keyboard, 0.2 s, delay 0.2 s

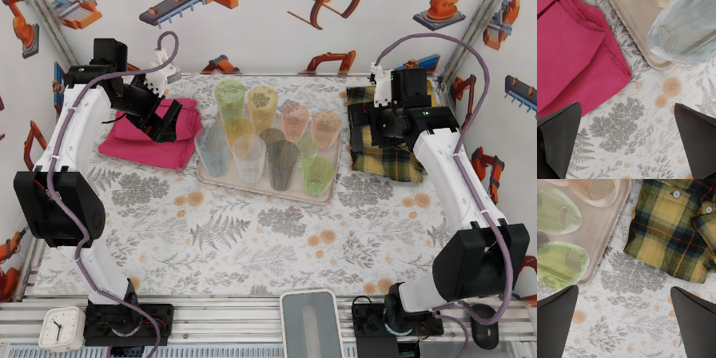R 249 748 536, -14 78 61, 97 0 22, 95. L -250 760 579, 45 81 39, 71 -5 -71, 95. Camera 960, 1 87 49, 100 -1 0

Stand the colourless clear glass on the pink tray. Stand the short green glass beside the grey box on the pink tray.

R> d1 s1 L> a4 f2 w1
